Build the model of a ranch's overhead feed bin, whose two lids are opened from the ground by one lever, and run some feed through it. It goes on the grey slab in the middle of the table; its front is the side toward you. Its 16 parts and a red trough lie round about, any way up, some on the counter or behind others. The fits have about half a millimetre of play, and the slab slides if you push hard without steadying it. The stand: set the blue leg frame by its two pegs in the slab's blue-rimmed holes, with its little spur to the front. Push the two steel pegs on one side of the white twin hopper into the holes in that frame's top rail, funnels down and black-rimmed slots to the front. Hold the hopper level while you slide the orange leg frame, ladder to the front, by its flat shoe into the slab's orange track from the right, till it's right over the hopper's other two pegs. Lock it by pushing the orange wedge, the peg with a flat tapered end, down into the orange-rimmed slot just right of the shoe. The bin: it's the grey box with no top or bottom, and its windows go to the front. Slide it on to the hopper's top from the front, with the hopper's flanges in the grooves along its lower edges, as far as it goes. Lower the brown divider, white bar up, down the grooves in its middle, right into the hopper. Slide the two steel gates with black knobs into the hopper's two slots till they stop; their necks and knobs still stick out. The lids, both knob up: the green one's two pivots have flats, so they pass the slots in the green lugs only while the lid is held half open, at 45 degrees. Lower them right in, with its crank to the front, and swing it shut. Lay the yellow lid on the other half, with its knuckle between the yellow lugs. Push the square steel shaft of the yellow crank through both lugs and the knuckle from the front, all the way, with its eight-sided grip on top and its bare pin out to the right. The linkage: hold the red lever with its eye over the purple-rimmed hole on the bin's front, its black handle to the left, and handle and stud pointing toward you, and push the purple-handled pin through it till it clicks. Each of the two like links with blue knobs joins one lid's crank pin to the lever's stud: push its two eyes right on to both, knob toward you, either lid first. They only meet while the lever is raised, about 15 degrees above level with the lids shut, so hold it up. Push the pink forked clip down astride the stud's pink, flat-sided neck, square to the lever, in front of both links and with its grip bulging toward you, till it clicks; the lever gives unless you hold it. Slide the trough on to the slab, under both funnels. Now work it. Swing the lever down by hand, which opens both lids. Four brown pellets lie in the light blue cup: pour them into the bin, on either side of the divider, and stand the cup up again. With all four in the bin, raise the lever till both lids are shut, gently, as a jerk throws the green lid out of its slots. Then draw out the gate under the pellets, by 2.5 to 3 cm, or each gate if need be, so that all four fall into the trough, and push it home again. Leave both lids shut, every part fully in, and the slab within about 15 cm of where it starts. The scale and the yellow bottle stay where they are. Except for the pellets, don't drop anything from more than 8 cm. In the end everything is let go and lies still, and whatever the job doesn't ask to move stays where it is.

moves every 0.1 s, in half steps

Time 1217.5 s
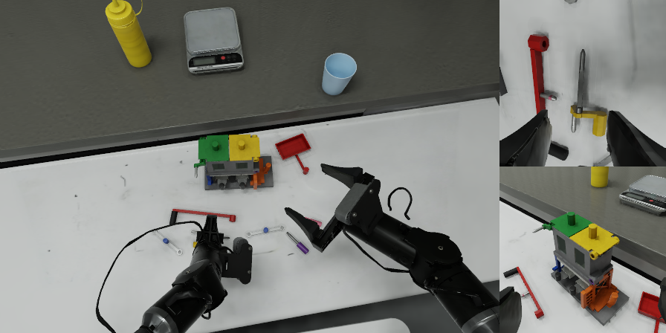C568 R525643297427536558563500578099 L479686279493590544491543410039

L495496507503504505500
L497498504
hold
hold
L496514510500500500486
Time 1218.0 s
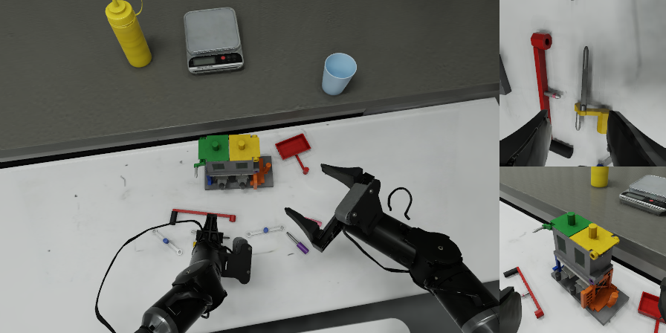C568 R525643297427536558563500578099 L479686279492589545490544411035

L495530515500500500486
L497544520500500502493
L495550517
L494538513
L494532511
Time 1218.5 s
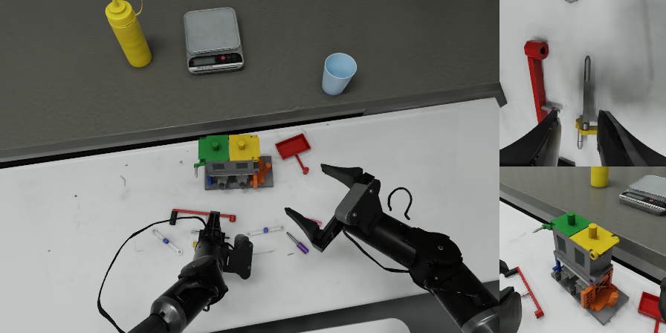C568 R525643297427536558563500578099 L479692282492589546488545411025

L494530509
L493530507
L493522505
L493520503
L493520505
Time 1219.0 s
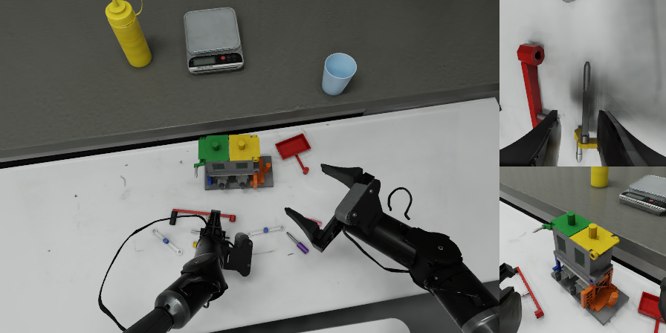C568 R525643297427536558563500578099 L479695284493588546488545412025

L493522505
L493522505
L493520505
L493514503
L494510501
